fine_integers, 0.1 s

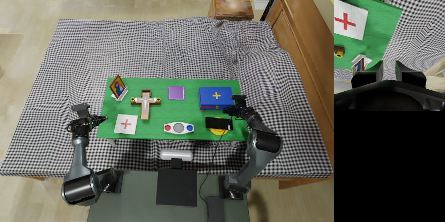R 428 -353 361, 59 1 -81, -6 100 -3, 34. L 262 397 460, 49 18 -85, -34 94 0, 21. Camera -138 21 1347, 47 1 -88, 5 -100 2
42824,-35327,36054,-806,25078,-98,3359,26159,39699,46035,-4472,25556,1327,2127

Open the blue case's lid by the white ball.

42823,-35648,35435,-681,25333,256,3404,26153,39708,46034,-4462,25559,1331,2236
